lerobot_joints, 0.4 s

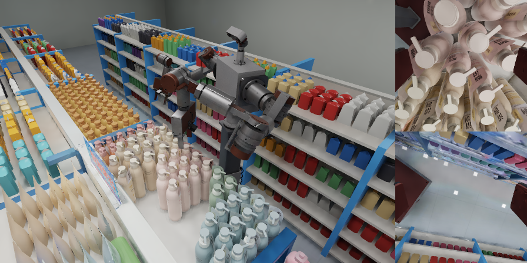R joints 140 -55 -96 -115 55 137 -8, 405 -427 99, 29 3 -96, 60 -79 16, 84. L joints -26 51 1 -84 71 -108 -7, 451 389 306, 0 1 -100, 64 77 1, 84. Torso joints 364. Base. Camera 683 1206 932, -28 -78 -56, -94 33 0
{"right_j1.pos": 140.2, "right_j2.pos": -54.6, "right_j3.pos": -95.6, "right_j4.pos": -115.4, "right_j5.pos": 55.2, "right_j6.pos": 137.2, "right_j7.pos": -7.9, "right_grip.pos": 100, "left_j1.pos": -26.3, "left_j2.pos": 51.0, "left_j3.pos": 1.4, "left_j4.pos": -83.6, "left_j5.pos": 71.3, "left_j6.pos": -107.8, "left_j7.pos": -7.0, "left_grip.pos": 100, "t1.pos": 364.1, "forward.pos": 0.0, "left.pos": 0.0, "turn_left.pos": 0.0}

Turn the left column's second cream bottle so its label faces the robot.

{"right_j1.pos": 140.2, "right_j2.pos": -54.6, "right_j3.pos": -95.6, "right_j4.pos": -115.4, "right_j5.pos": 55.2, "right_j6.pos": 137.2, "right_j7.pos": -7.9, "right_grip.pos": 100, "left_j1.pos": -26.3, "left_j2.pos": 51.0, "left_j3.pos": 1.4, "left_j4.pos": -83.6, "left_j5.pos": 71.3, "left_j6.pos": -107.8, "left_j7.pos": -7.0, "left_grip.pos": 100, "t1.pos": 364.1, "forward.pos": 15.1, "left.pos": -12.7, "turn_left.pos": -2.2}
